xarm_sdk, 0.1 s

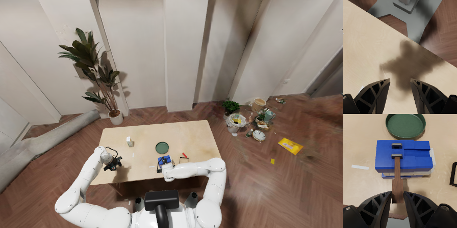R 392 -11 96, 48 11 -87, 22 -98 0, 16. L 416 372 125, 2 -17 -99, -55 82 -15, 30. Camera -78 -30 1257, 68 -5 -73, -7 -100 0
right.set_servo_cartesian([392.0, -11.3, 95.6, -179.9, -29.6, 12.5])
right.set_gripper_position(174)
left.set_servo_cartesian([416.5, 372.5, 125.3, -171.2, -4.6, -146.9])
left.set_gripper_position(327)

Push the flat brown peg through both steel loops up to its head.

right.set_servo_cartesian([397.8, -9.5, 96.5, -179.8, -29.6, 12.3])
right.set_gripper_position(0)
left.set_servo_cartesian([416.3, 372.5, 125.1, -171.2, -4.6, -146.9])
left.set_gripper_position(323)
